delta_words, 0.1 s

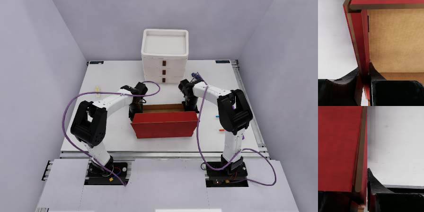R 166 825 383, 0 99 -13, 100 0 3, 8. L -135 809 365, 0 100 1, 100 0 3, 8. Camera 853, -1 86 51, 100 2 0

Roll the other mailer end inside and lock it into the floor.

R up 7 away 1 cw 1 tipleft 1 close 8 L up 2 cw 1 close 8
